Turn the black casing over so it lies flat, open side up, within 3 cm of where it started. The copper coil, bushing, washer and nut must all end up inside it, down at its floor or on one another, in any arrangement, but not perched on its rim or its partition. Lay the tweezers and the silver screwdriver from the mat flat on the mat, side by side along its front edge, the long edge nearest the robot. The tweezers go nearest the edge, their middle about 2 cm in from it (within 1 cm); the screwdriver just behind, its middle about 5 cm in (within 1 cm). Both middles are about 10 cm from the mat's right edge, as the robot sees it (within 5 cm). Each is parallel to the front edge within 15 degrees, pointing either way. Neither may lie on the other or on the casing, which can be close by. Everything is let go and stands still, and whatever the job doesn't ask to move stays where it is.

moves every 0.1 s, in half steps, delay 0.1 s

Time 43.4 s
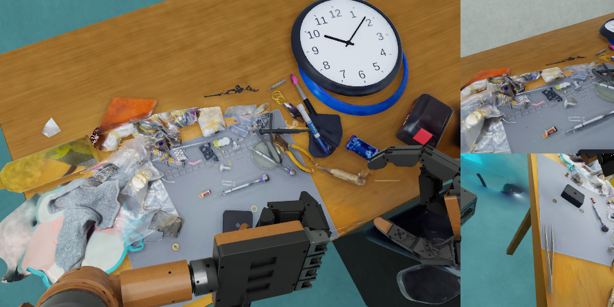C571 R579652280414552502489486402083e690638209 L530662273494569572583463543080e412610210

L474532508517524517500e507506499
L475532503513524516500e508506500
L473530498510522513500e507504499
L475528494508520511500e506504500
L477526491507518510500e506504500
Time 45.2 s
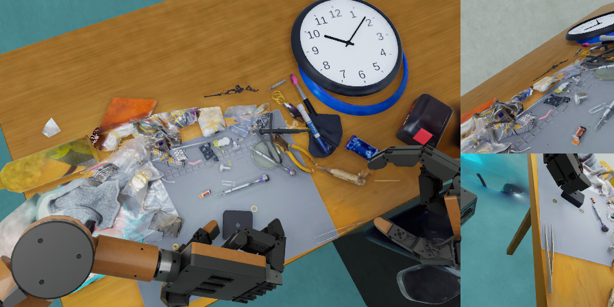C571 R579652280414552502489486402083e690638209 L519678271508556582597475507080e417613209

L501526499e516526487
L501526499e517528486
L507520499500500500495
L513512499500500500495
L507508499500500500489
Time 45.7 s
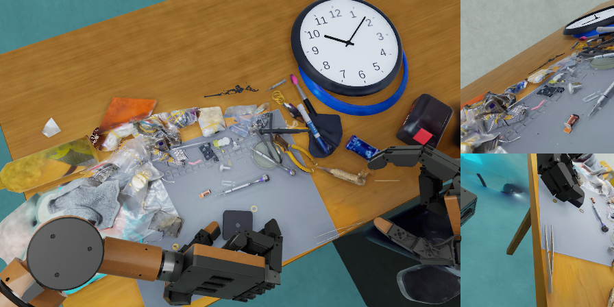C571 R579652280414552502489486402083e690638209 L521683271509556582597475507073e421617208

L500504500500500500489
L500502500500500500489
L500500500500500500489
L500498500500500500492
L499498499
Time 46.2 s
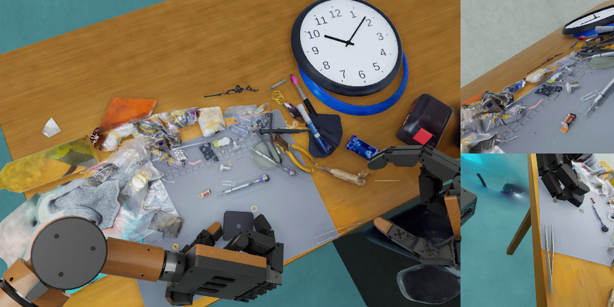C571 R579652280414552502489486402083e690638209 L521683271509556582597475507051e422618207

hold
Le507508496
Le509506497
hold
L500488500
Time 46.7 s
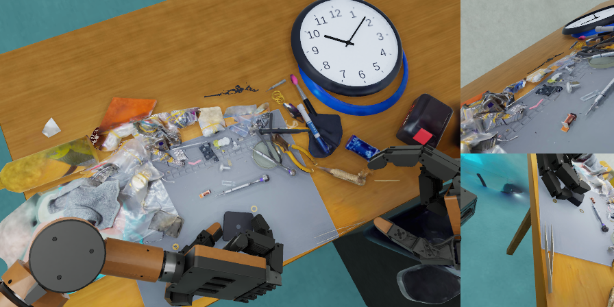C571 R579652280414552502489486402083e690638209 L521683271509556582597475507049e420618207

L500476500
L500472500497498497500
L500472500496494496500
L499472501494494494500
L499472501496494493500e485512493
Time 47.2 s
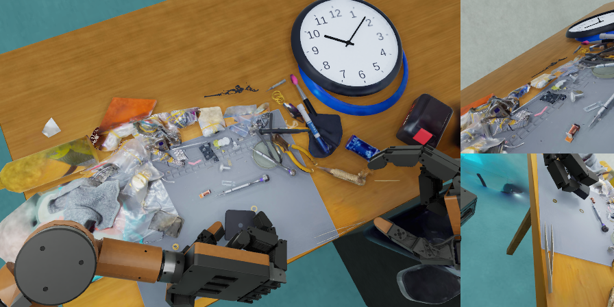C571 R579652280414552502489486402083e690638209 L521676271508559581595472511049e417617207

L499472501496494493500e485514490
L499474499494494494500
L500474500494492494500
L500474500496492493500
L499474499494494491500
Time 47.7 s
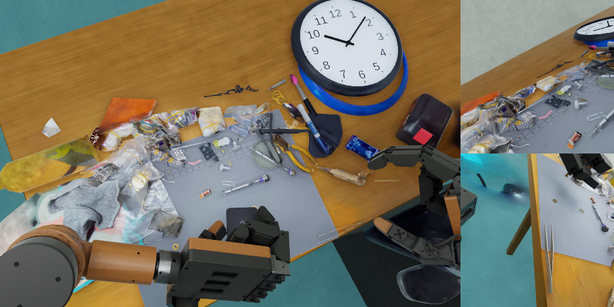C571 R579652280414552502489486402083e690638209 L521668271506562578592467519049e412619206

L499474501493494493500
L499474501494492494500
L500472500496492493500
L499482499497496494500
L499492501
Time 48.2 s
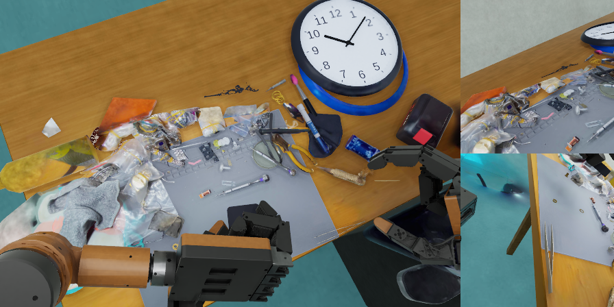C571 R579652280414552502489486402083e690638209 L521662271506566575589462526049e408618205

L499498501
hold
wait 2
L501502499499498501500e500500500
L504504501497496500500e501502499
L507508504494492497500e504506499
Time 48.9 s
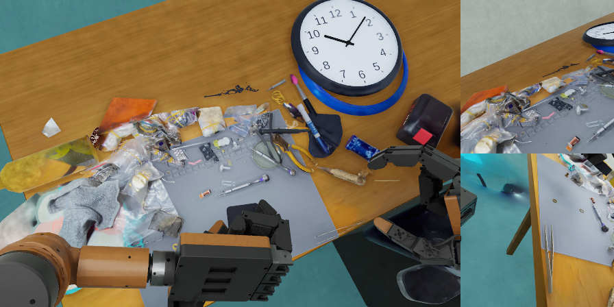C571 R579652280414552502489486402083e690638209 L521662271505566575588463528049e408619205

L510512504490488496500e504508496
L511514503490486496500e509510494
L513516504489482494500e510512493
L516520504485480493500e511514492
L518522504482478490500e514516492
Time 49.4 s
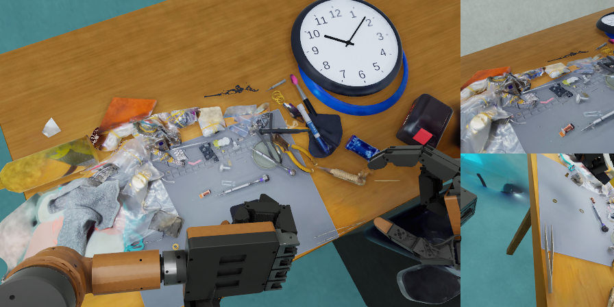C571 R579652280414552502489486402083e690638209 L524665273498573568582462544049e410621204

L518522504482476490500e516518490
L517522503480474489500e516518487
L518522502479472487500e516520487
L517522497476470484500e517520486
L516520496479468481500e517522483
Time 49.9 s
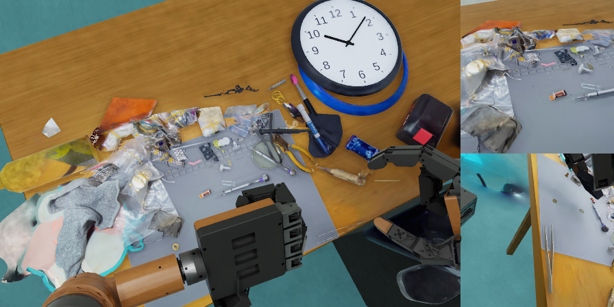C571 R579652280414552502489486402083e690638209 L528671274492587548560466572049e414626200

L514518494478468480500e519522482
L514516492476468479500e519520482
L513512493480468477500e520522480
L509512489476468473500e521524476
L507508487480468474500e520522478
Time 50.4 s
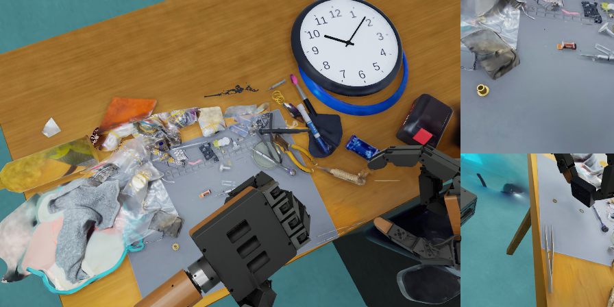C571 R579652280414552502489486402083e690638209 L531675273501596527526474593049e419632195

L504506487480468472500e519520479
L502502484482468470500e519518479
L497500483483470472500e519518479
L494498483485470470500e517516478
L490496482486470469500e519516479
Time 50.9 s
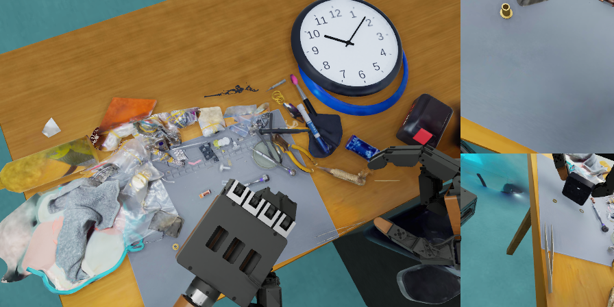C571 R579652280414552502489486402083e690638209 L530675270523596513490489599049e424637190

L489494480488472470500e516514479
L486492483490474473500e514512480
L485492481492476474500e514512480
L483492480492476474500e513510482
L482492481493478476500e513510485
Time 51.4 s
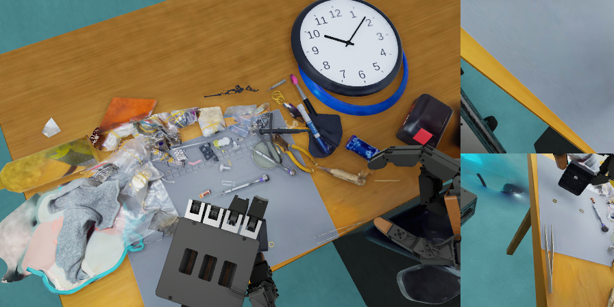C571 R579652280414552502489486402083e690638209 L526673265545588513464504593049e428640185

L483492483495482480500e510508485
L483492486496484482500e510506487
L486494489496486484500e509506489
L489496489497488489500e509504492
L492496491499492490500e506502494
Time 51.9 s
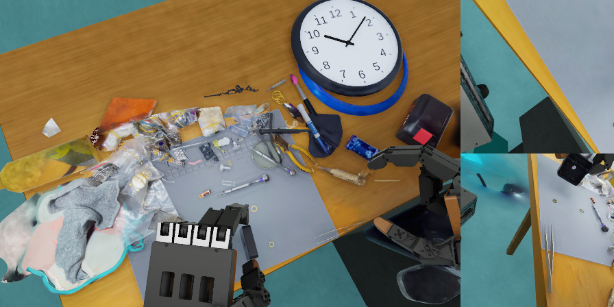C571 R579652280414552502489486402083e690638209 L522671262557581518452515586049e430642181

L497498494e501502496
Le501500499
hold
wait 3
L500512500
L500524500
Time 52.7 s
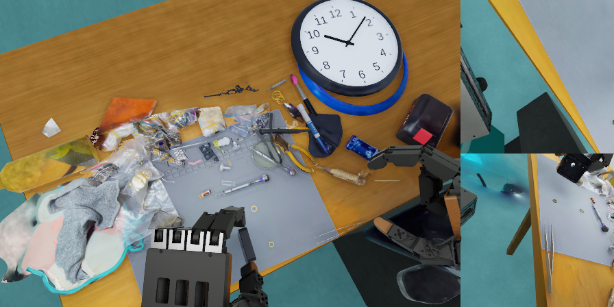C571 R579652280414552502489486402083e690638209 L521671261558579518451516586049e431642180

L500528500
L500524500
L499524499
L499528499
L501520499
